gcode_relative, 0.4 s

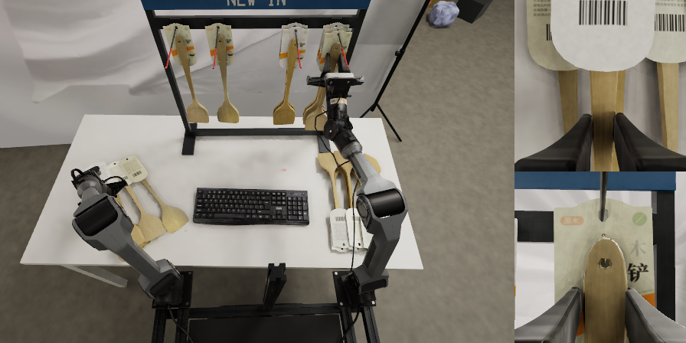R 574 -209 469, 93 0 37, 0 -100 0, 30. L 297 567 76, 21 20 -96, 58 -81 -4, 17. Camera -146 24 1016, 51 0 -86, 0 -100 0

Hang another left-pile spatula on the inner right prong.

T1 G91 G1 X-0.4 Y-0.6 Z1.2 A-0.1 B-0.3 C0.0 S49.5
T2 G91 G1 X-1.6 Y-45.4 Z33.0 A-3.7 B-6.0 C-5.2 S0.0
